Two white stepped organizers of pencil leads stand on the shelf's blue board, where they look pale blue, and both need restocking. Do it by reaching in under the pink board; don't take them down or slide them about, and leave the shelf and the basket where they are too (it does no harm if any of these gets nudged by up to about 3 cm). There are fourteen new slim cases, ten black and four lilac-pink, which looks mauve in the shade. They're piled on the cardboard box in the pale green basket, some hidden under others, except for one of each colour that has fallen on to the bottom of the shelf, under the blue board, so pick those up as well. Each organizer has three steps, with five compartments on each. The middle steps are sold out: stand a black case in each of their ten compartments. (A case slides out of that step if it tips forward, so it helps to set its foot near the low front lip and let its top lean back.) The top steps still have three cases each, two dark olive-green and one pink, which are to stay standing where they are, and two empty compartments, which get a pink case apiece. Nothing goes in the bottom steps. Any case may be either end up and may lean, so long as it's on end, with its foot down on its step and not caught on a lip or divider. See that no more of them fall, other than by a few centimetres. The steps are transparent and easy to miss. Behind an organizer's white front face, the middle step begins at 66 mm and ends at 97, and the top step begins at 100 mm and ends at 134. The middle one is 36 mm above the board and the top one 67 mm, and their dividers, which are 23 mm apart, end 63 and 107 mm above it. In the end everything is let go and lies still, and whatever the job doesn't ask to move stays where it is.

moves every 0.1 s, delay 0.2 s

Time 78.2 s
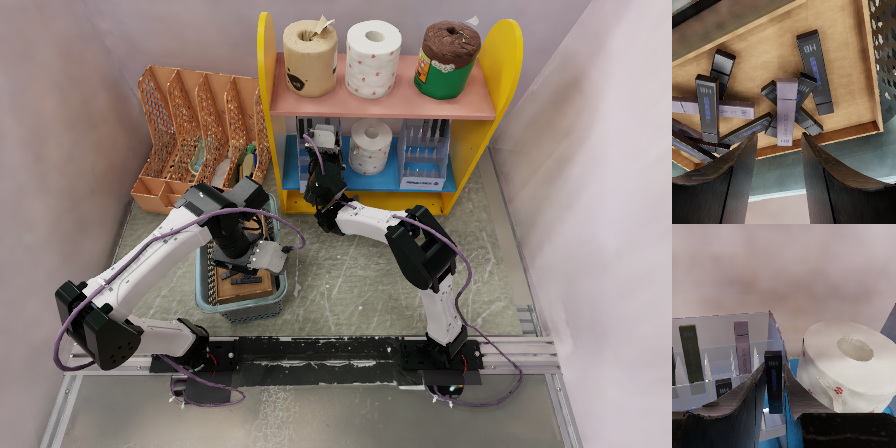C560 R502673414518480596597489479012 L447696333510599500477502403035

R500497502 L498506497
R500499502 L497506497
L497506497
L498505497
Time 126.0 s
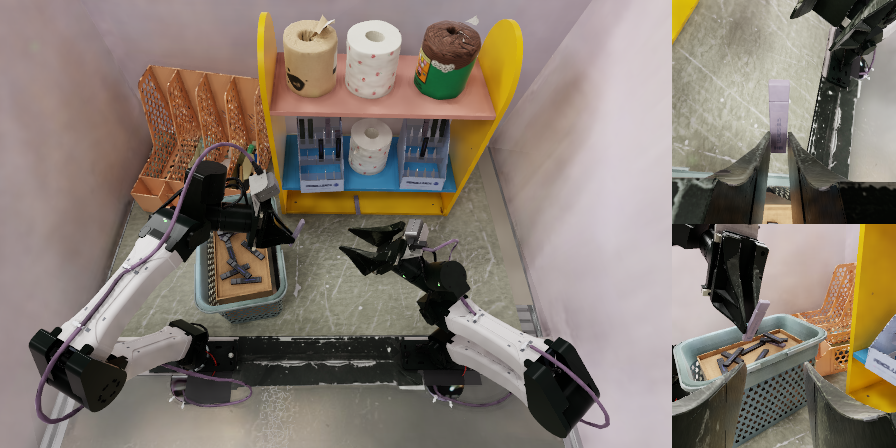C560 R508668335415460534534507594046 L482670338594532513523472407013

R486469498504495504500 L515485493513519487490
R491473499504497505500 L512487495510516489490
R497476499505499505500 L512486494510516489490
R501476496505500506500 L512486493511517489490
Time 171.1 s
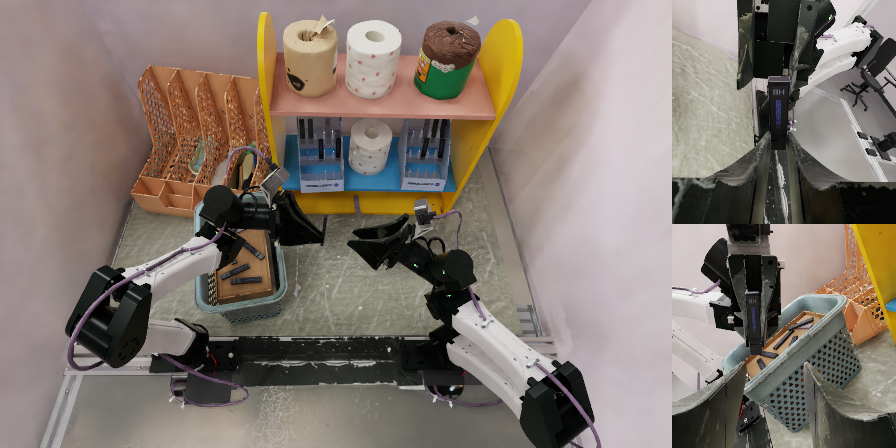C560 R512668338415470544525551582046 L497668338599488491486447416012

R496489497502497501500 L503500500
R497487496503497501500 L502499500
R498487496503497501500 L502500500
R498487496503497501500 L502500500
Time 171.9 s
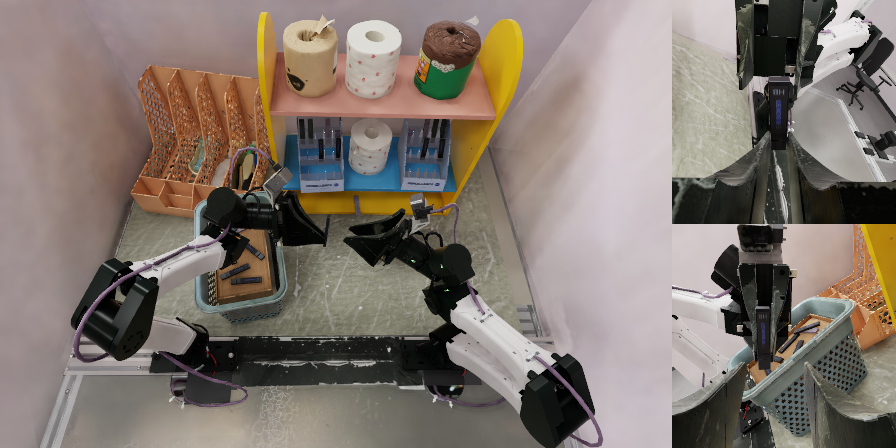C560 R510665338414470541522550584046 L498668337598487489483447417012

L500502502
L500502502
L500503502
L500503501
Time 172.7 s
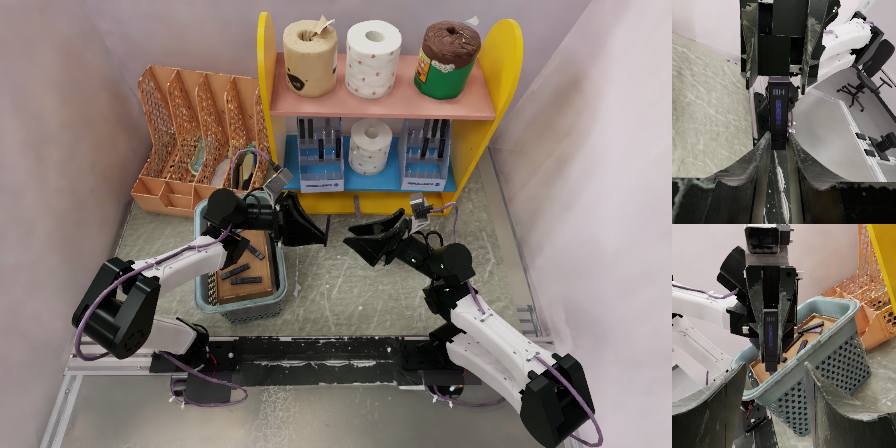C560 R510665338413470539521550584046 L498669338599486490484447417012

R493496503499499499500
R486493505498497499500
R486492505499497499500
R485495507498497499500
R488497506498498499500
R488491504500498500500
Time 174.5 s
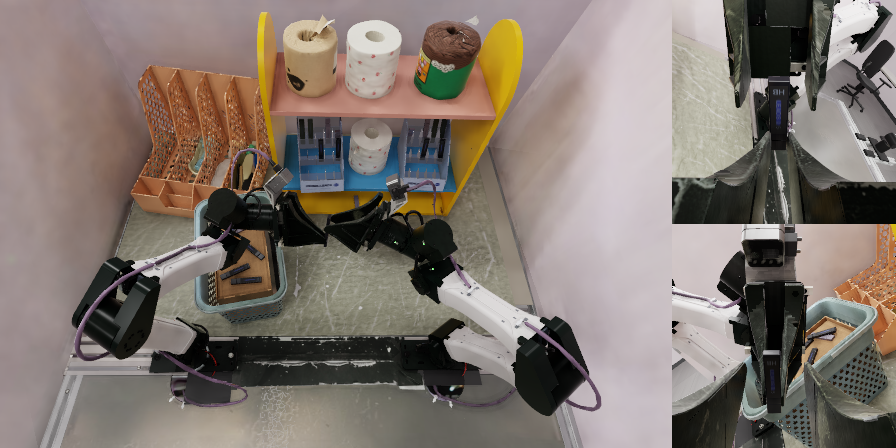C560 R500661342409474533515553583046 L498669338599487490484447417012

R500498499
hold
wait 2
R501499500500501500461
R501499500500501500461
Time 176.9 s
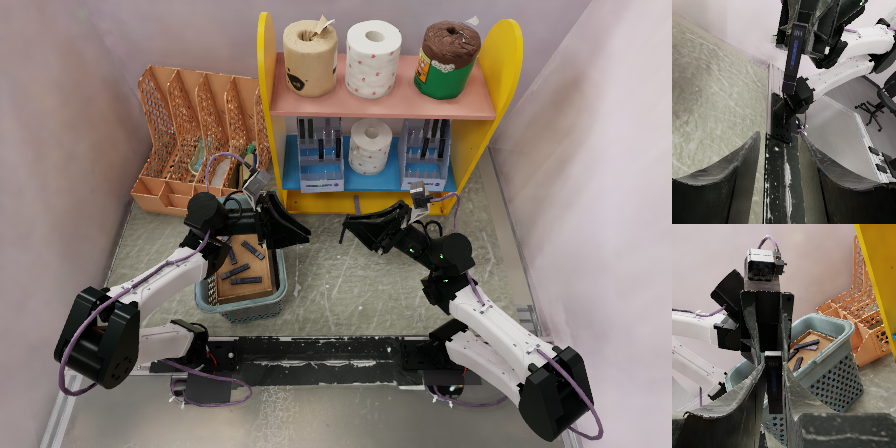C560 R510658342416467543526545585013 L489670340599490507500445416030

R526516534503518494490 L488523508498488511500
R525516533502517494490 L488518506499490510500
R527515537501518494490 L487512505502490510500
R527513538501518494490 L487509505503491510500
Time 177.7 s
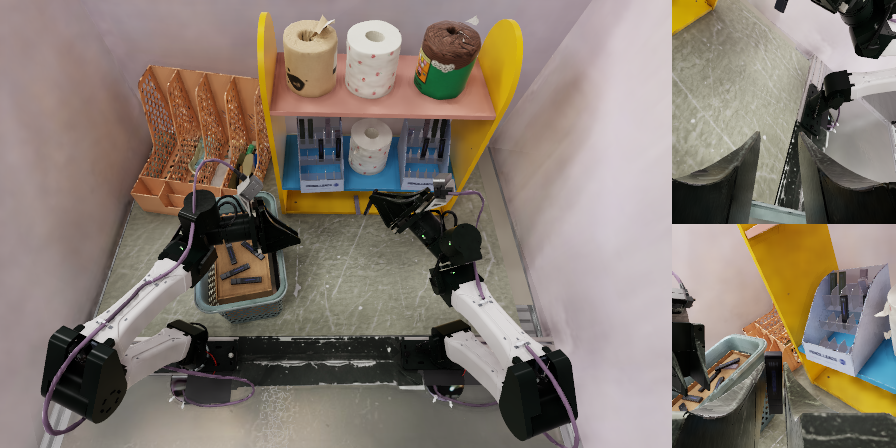C560 R525663362432471567556538574013 L482678343596509527527444422031

R536495539506519495490 L482505505503492513500
R536497538506519494490 L481506505503493514500
R538496538506519494490 L480505505503493515500
R528496528506514495490 L485504503503495511500
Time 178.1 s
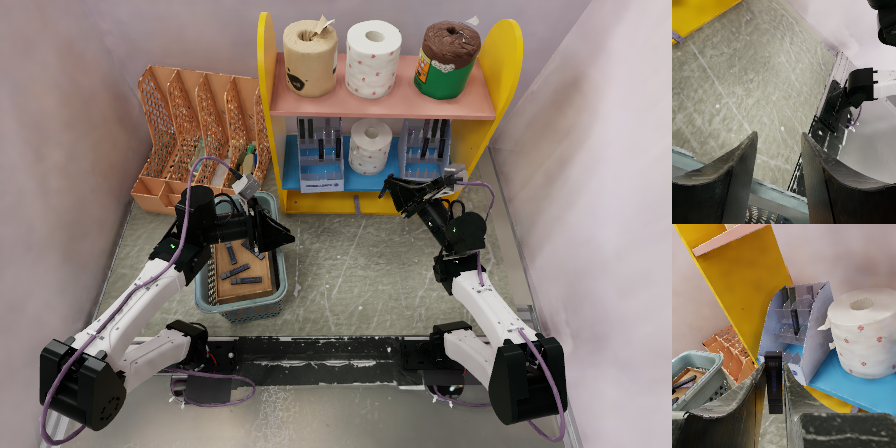C560 R534663373443472577569534564013 L478679345592520535540447425035

R529496528506514495490 L483505502502495512500
R531497529506515494490 L481504503502495513500
R537496534507518494490 L477501505502493515500
R541497536507521493490 L474500507502493517500
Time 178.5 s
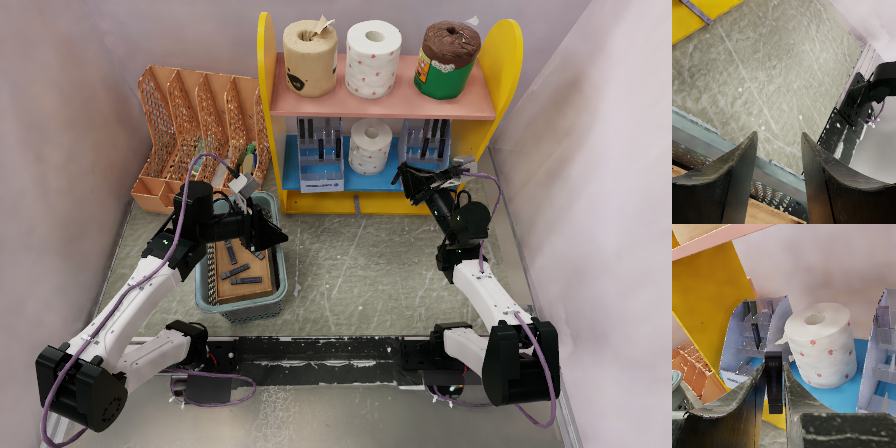C560 R542662382452472583579529555013 L474681347586531540551452429035

R541497535507521492490 L471504506500492519500
R537496530507520492490 L473507506499493518500
R536498532507520491490 L470509505497492520500
R535502534506520490490 L467509505496491522500
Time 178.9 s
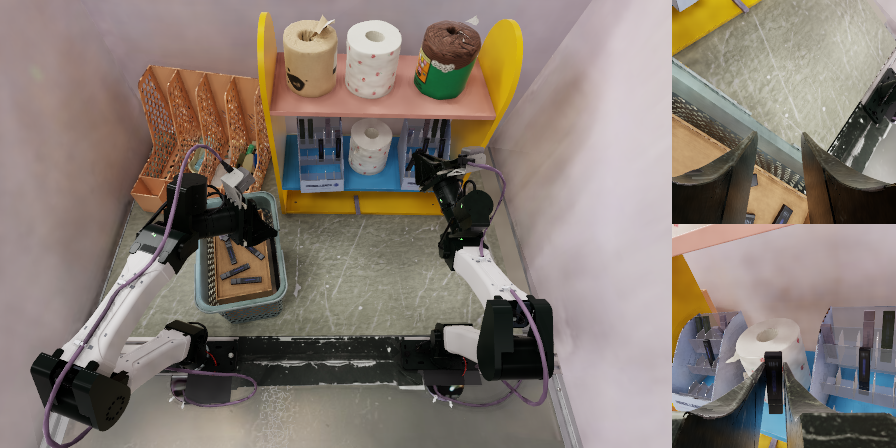C560 R551662392465471589588522542013 L467680349577543548564461433035

R529503528505516492490 L474506504497493518500
R516510527501510494490 L472505503497494519500
R503515525498504496490 L470506502495494521500
R499511520499502497490 L476504502496496517500
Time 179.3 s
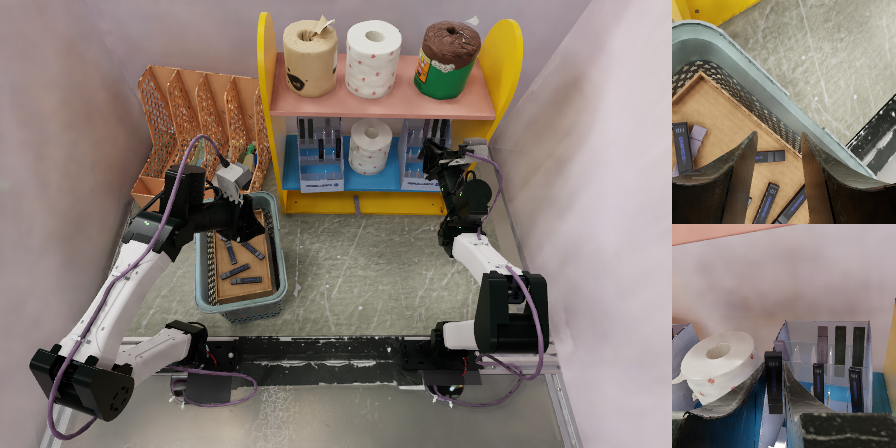C560 R559664402477471593595515529013 L459682351563558552575471441035

R498514518498500498490 L474503502495496519500
R495514514498499499490 L472504500494497521500
R496508511 L470502502492497524500
R497505507 L472501502491498524500
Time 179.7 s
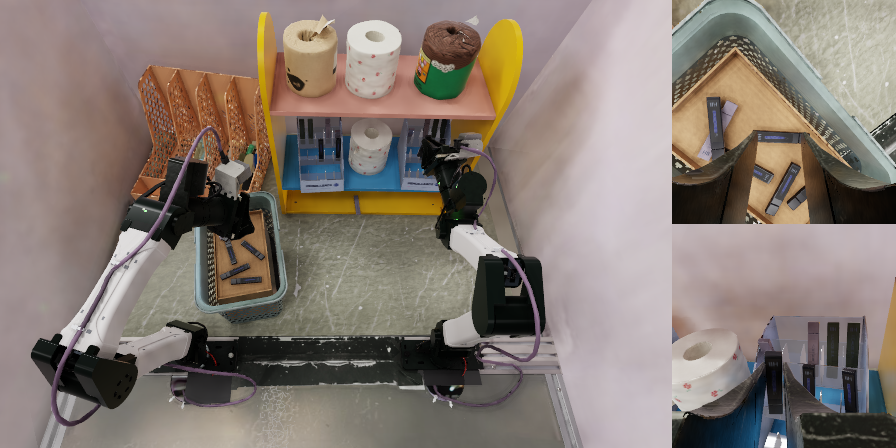C560 R559668407478474594595514526013 L453683352551569551582480447035

R498502502 L478503499492500519500
L481503497493501517500
L484502495494502514500
L487499498495502513500
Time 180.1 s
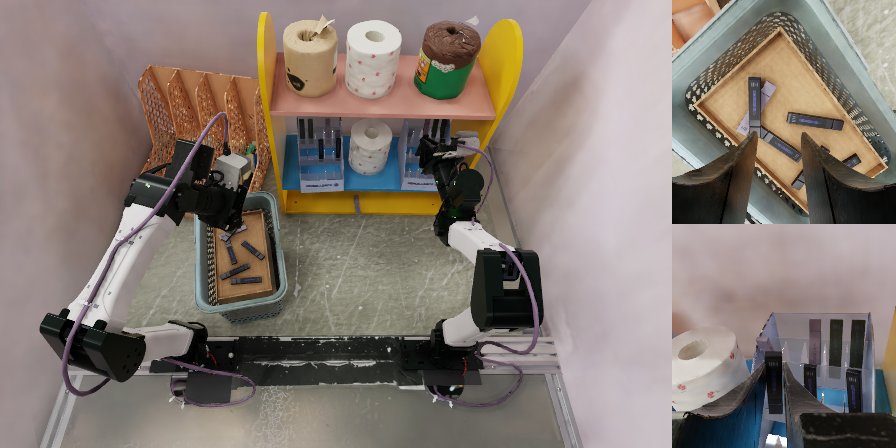C560 R558670410477476594595514527013 L444683354530583546588494452035

R500502501 L489499499496502511500
R500502501 L492500501496501509500
L493500503497501507500
L495499505497501505500
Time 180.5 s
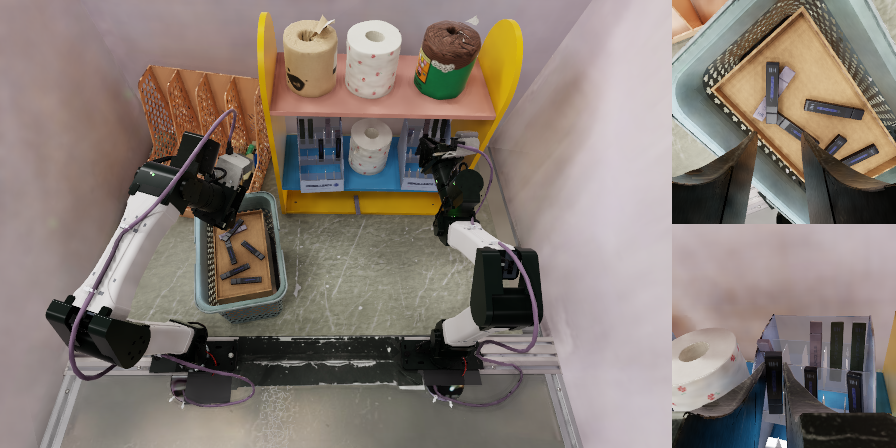C560 R558669410477474594595514527013 L441683354520589541588502453035

L497499504498502503500
L498498502
L499498499
L500498499
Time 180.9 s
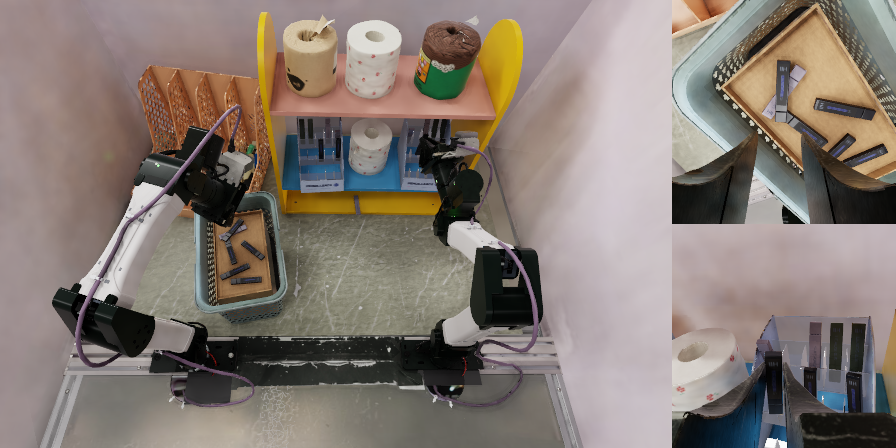C560 R558669410477474594595513527013 L439683355516591538588504453035

L500498500
L500498500
L501498500
L501498500
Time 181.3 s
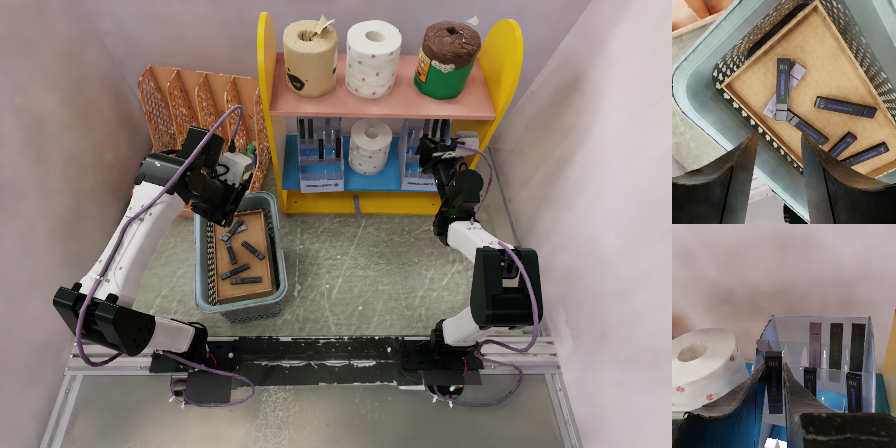C560 R558669410477474594595513527013 L439683355515591538588505453035

hold
hold
hold
hold
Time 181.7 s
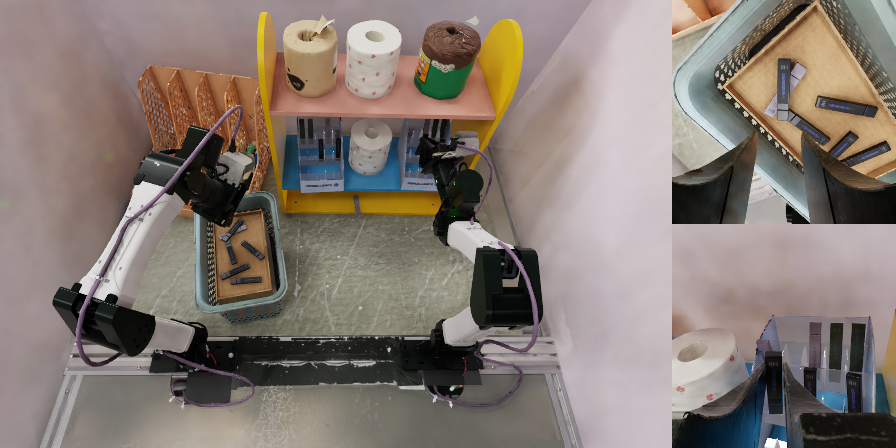C560 R558669410477474594595513527013 L439683355515591538587505452035

R495502507 L499513498495499502500
R491503513499498500490 L498524497491499503500
R491501514 L497526497490499503500
R494499512 L497532496487499503500
R497497508501500500490 L497532495487499503500
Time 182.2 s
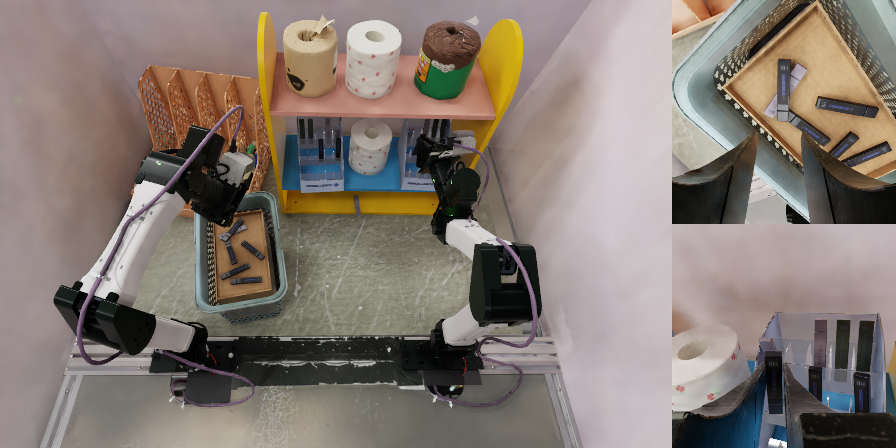C560 R556671412476476594595514528013 L439684355515592536587505452035

R497497507501499500490 L497531495488499504500
R497497507 L497529495488499504500
R498495505 L497524495490499503500
R498495504501500500490 L497521494492499502500
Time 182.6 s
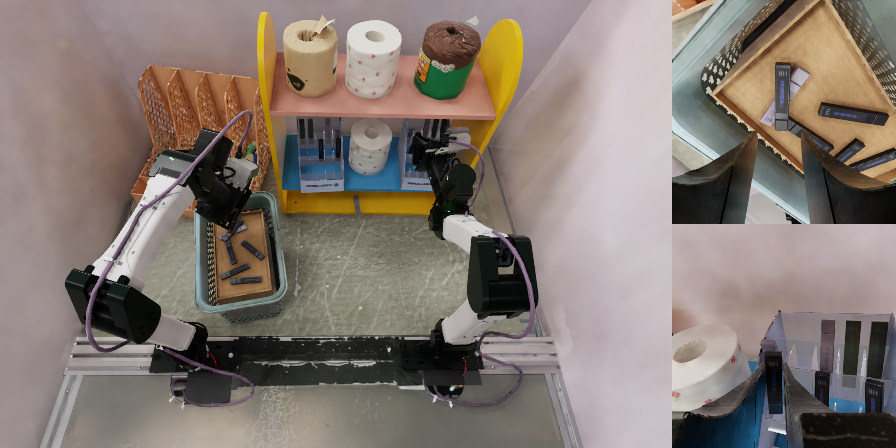C560 R554673415475477594595514529013 L439691356512595528587503451035

R498495504 L497520493492499502500
R498496504 L497520493492499502500
R498498504500500500490 L497520495492499503500
R499497503 L497519496492499502500
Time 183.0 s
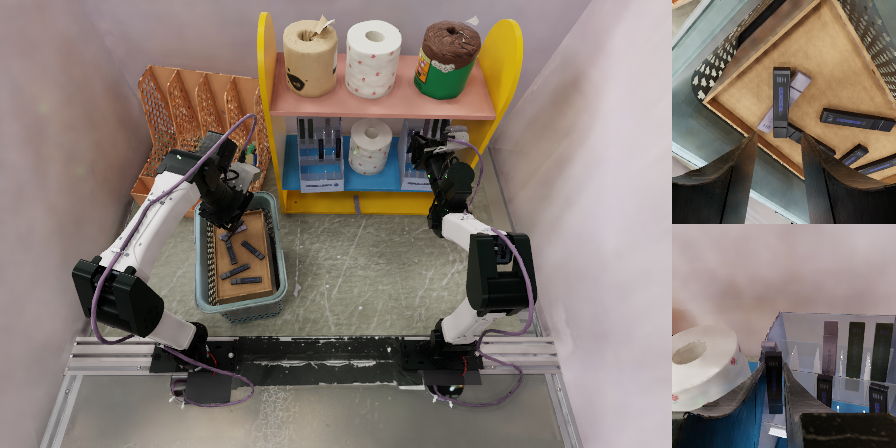C560 R554673416474477594595514530013 L439694355511597523587502451035

R501495503 L498517498493499502500
R501495502 L498514497494499502500
R501496502 L498511496495499502500
R501497502 L498509496496499501500
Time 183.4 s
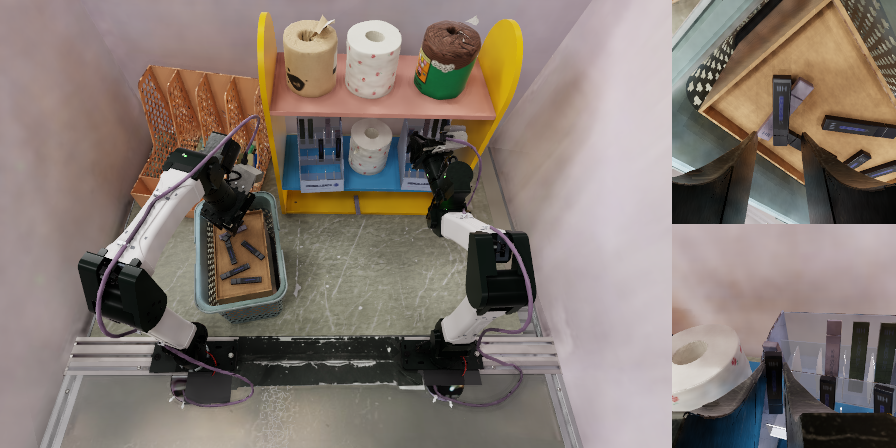C560 R553673416474477594594514530013 L439697356510598519587501451035

R501497502 L498508496497499501500
R501498502 L498508496497499501500
L498508496497499501500
L498508496497499501500
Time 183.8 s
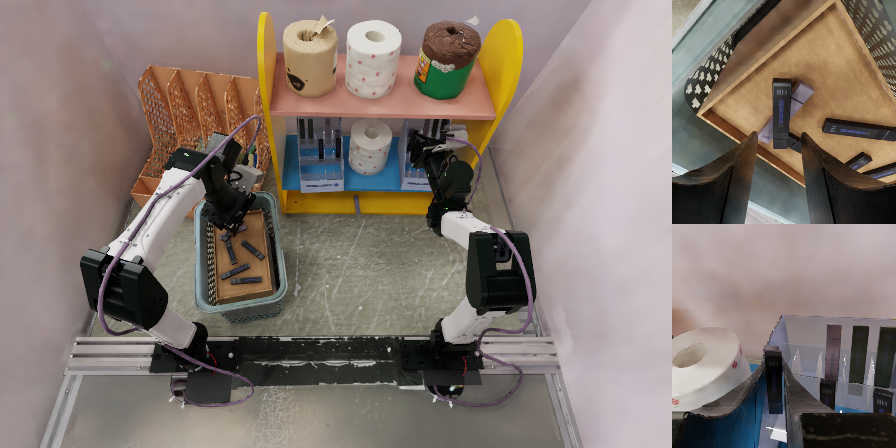C560 R553672416474477594594514530013 L439697356510598518587500451035

R501502500 L498507496497499501500
L499505498
L499502499
hold
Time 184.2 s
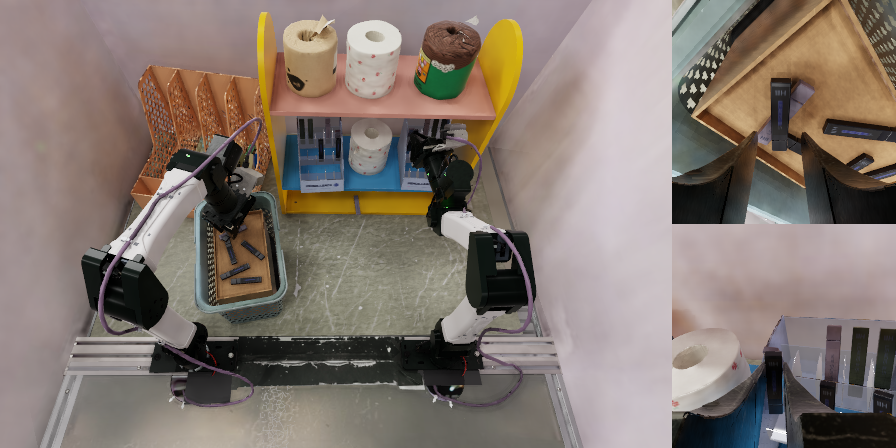C560 R553672417474477594594514530013 L439699355509598516587500451035

hold
hold
R501504501499500500490 L500500500500499500472
R500510501498500500490 L500500500500500500472
R500516502497500499490 L500500499500500500481
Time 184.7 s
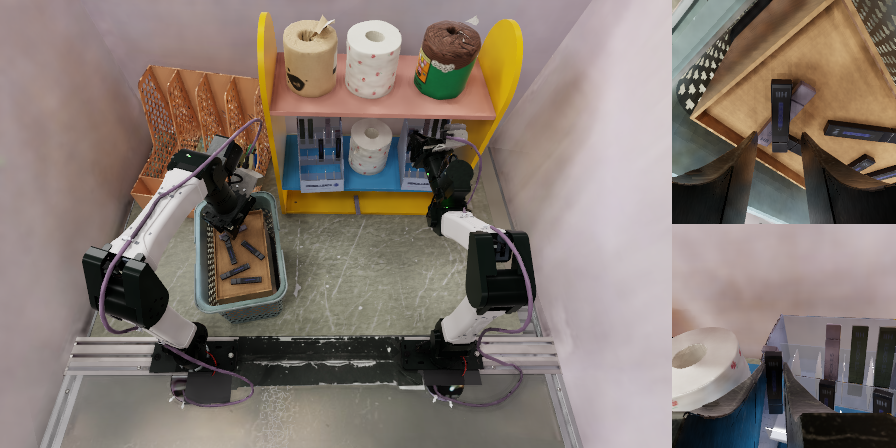C560 R553673417474477594594514530013 L439699355509598515587500452031

R500521503495500499490 L500500500500500500495
R500524502495500499490 L500493500503500499495
R500524501494500500490 L500487500506500498495
R500520500495500500490 L500480500509500497490
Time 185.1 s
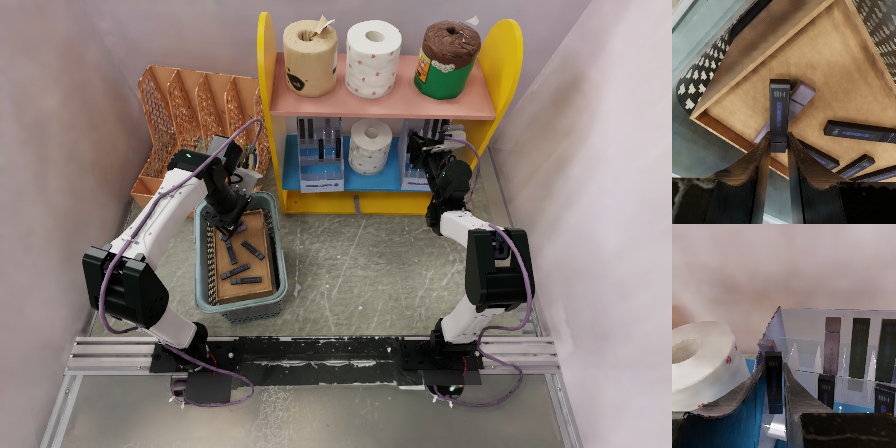C560 R553676418474480594595514529013 L438699355509598515588500452012

R500515499496500500490 L500475499511500497490
R500512498 L500473500512500496490
R500511498 L501475501511500497490
R500511498 L501480502509500497490
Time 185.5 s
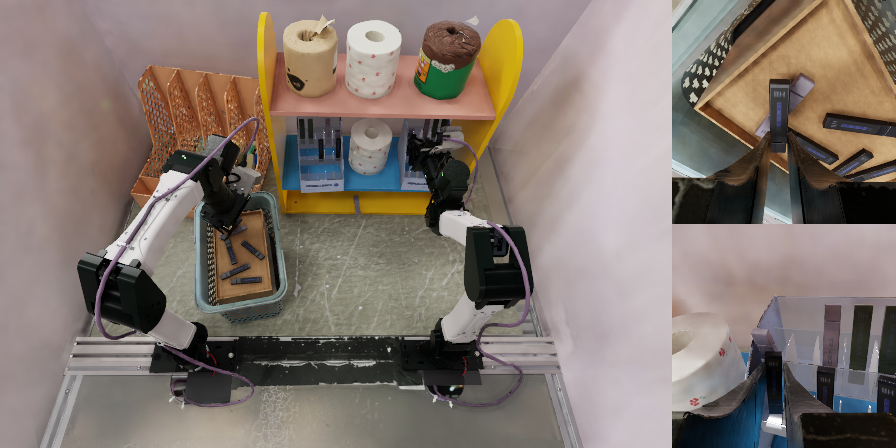C560 R553678418474482595595515529013 L438697354510598520588501452012

R500511498 L501481503508500498490
R500510498 L502480503508500497490
R500509498 L502478503509500497490
R500508498 L502476503510500497490
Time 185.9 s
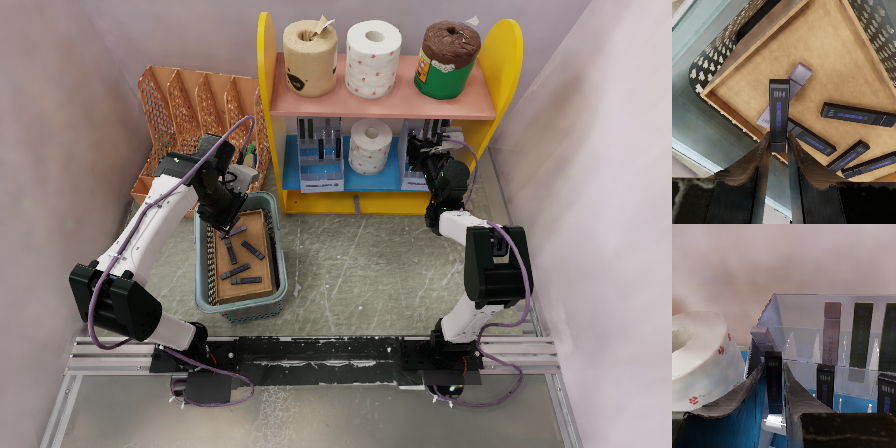C560 R553679418474482595595515529013 L438694354511597523588502452012

R500506499 L502476504510500497490
L502479504509500497490
L502481505508500498490
L502483505507500498490
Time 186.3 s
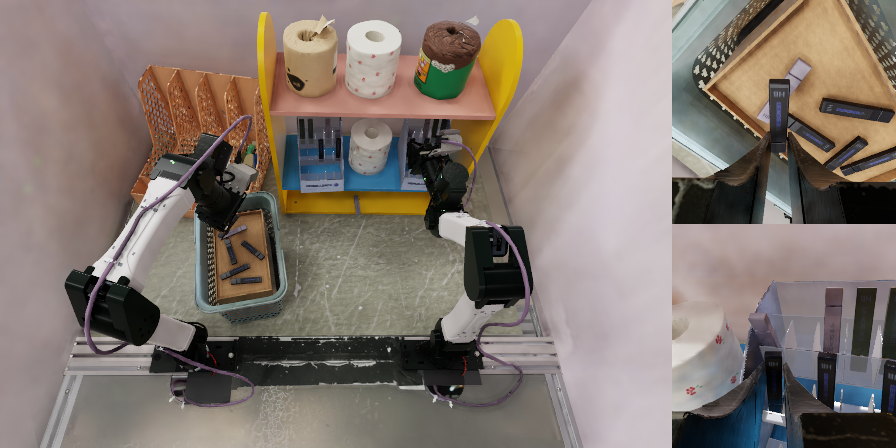C560 R553681418474484595595515529013 L438692354512596526588502452012

L502484505507500498490
L502484505507500498490
L502485504506500498490
L501490503504500499490
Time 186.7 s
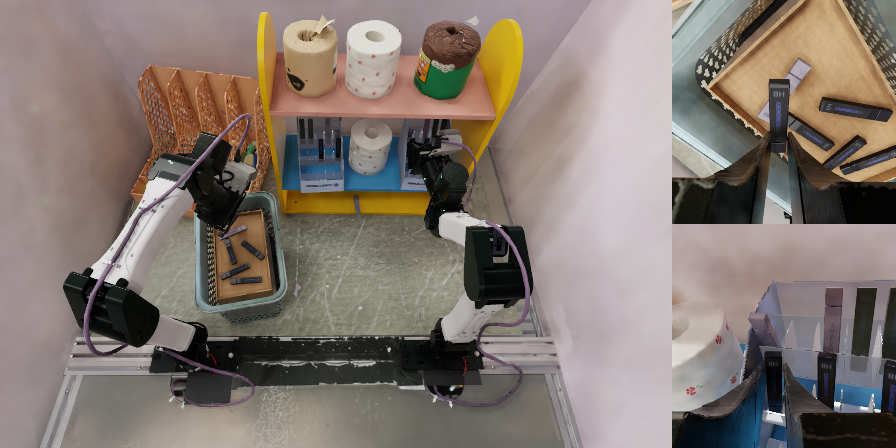C560 R553681418474484595595515529013 L438691354512595528588503452012

L501496502
hold
L500502500
L500502500
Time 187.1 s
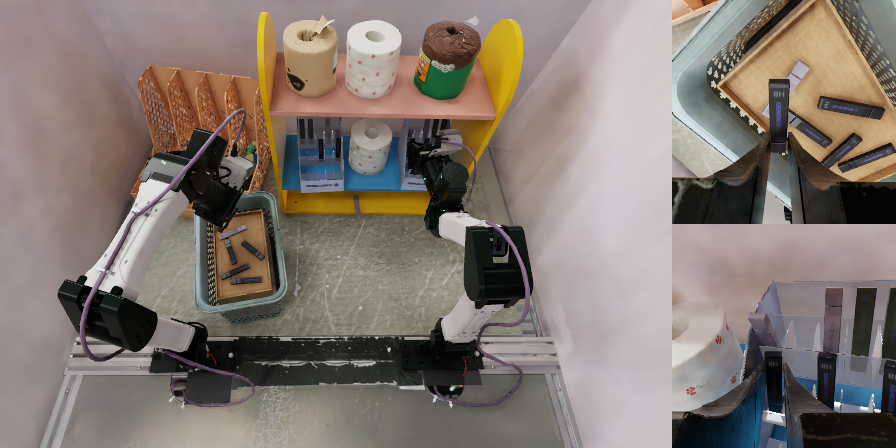C560 R553681418474484595595515529013 L438687355514593533588504453013

L500502500
L500502500
L500502500
L500502500
L500502500
L500502500
L500502500
R501498500501500500514 L505497501503501495490
R500499500501500500507 L510492502507501491490
R500495500501500500506 L517487501511502484490
R499492500502499500500 L523484499514502478490
R500489500503499500500 L527484497515503474490
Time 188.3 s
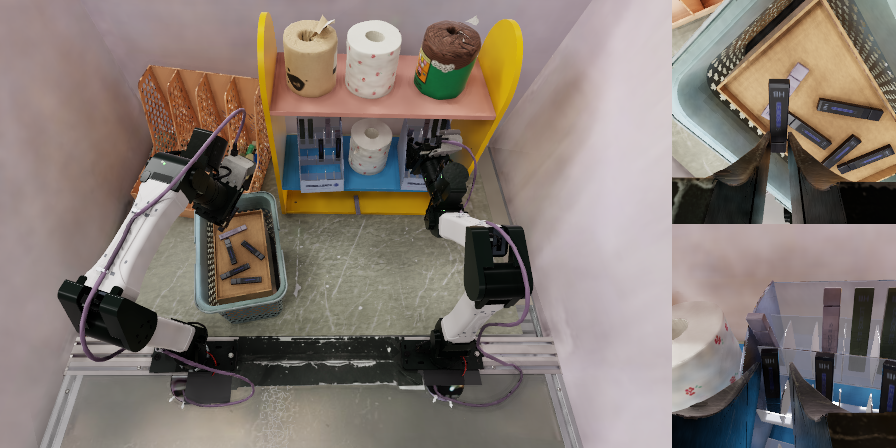C560 R553681418474484595595515528021 L439686355516592535588503453013

R500485499504499500500 L531484498515504473490
R501482490505500500500 L536485500514506471490
R503478480506500500500 L539485501514508471490
R505476466506500501500 L541484500513510471490
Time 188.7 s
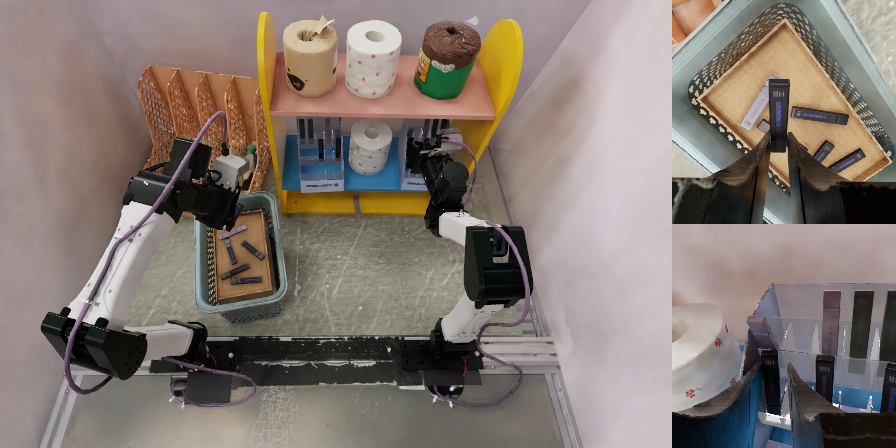C560 R553681418474484595595515528019 L445682354533582546587492452013

R507476453506500501500 L541483499512511472490
R507481459505499501500 L535483500510510477490
R500487459503495504500 L534484499509511479490
R491496459500490506500 L533485497508511480490
